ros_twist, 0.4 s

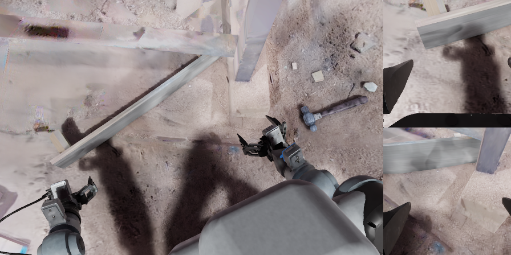R 296 -213 241, 81 10 -58, 13 -99 1, 101. L 366 331 223, 62 -12 -78, -11 -99 6, 100. Camera 113 70 1455, 20 -9 -97, -43 -91 0

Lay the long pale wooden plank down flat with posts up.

right_twist: {linear: {x: 0.000, y: 0.000, z: 0.000}, angular: {x: 0.00, y: 0.00, z: 0.00}}
right_gripper: {position: 0.101}
left_twist: {linear: {x: 0.112, y: 0.006, z: -0.037}, angular: {x: 0.02, y: 0.45, z: 0.23}}
left_gripper: {position: 0.095}
